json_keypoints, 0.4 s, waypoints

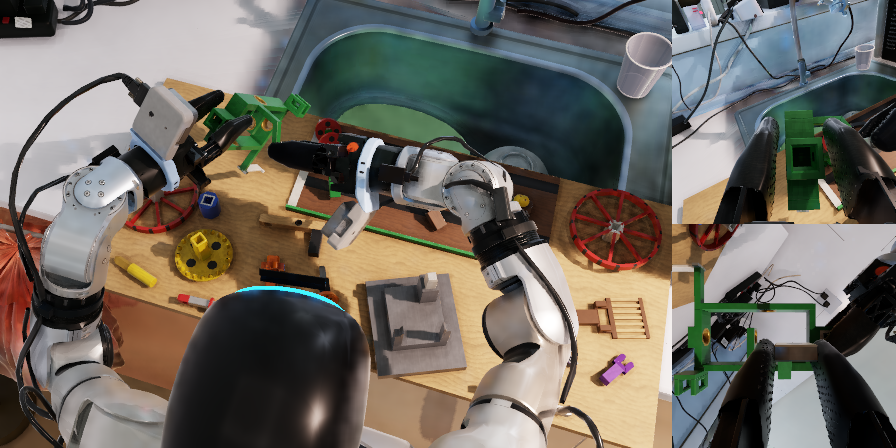R 344 80 191, 16 97 -18, -58 25 77, 24. L 359 142 230, 84 -53 -13, -55 -82 -17, 30. Camera -90 -50 860, 47 8 -88, 16 -99 0
{"right": {"points": [324.2, -36.4, 213.1, 356.7, 74.6, 174.1, 331.0, 85.4, 208.1]}, "left": {"points": [259.0, 205.5, 245.8, 345.4, 121.0, 225.3, 373.0, 162.1, 234.0]}}

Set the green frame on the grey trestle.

{"right": {"points": [325.0, -38.3, 217.4, 352.5, 75.5, 189.3, 340.8, 80.4, 204.8]}, "left": {"points": [240.5, 217.4, 247.9, 327.0, 133.1, 226.7, 354.6, 174.5, 235.1]}}
